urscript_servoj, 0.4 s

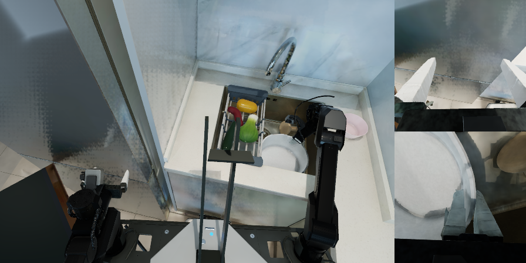R joints -16 146 -124 48 20 -67, 460 -422 -139, 4 23 -97, 79 -60 -11, 15. L joints 4 0 -2 0 -2 1, 142 336 148, 93 4 -36, 2 -100 -5, 101. Camera -125 50 866, 52 1 -85, 4 -100 1
servoj([-0.2782, 2.5490, -2.1675, 0.8348, 0.3566, -1.1754]) # right
rq_move(217) # right
servoj([0.0669, 0.0080, -0.0271, -0.0018, -0.0279, 0.0206]) # left
rq_move(0) # left

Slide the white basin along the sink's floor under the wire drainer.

servoj([-0.2265, 2.5612, -2.2503, 0.8432, 0.3780, -0.7327]) # right
rq_move(255) # right
